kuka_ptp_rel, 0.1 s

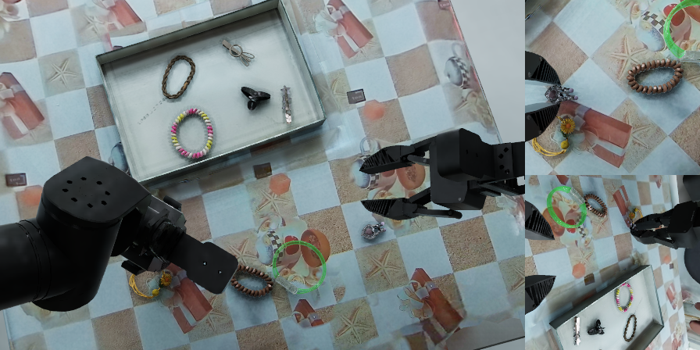R joints -33 -72 70 -117 -37 10 24, 337 -137 112, 20 74 -65, 97 -26 0, 38. L joints -92 37 -134 -110 6 24 -42, 339 146 27, -5 -5 -100, -70 72 0, 19. Camera 196 48 1018, 21 -5 -98, -26 -97 0

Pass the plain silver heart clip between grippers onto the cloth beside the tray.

R: PTP_REL {A1 -0.07, A2 -0.09, A3 -0.09, A4 -0.02, A5 -0.06, A6 0.04, A7 -0.10}
R: GRIP(38.0)
L: PTP_REL {A1 -0.43, A2 0.36, A3 0.02, A4 -0.31, A5 0.09, A6 -0.18, A7 -0.29}
L: GRIP(7.8)
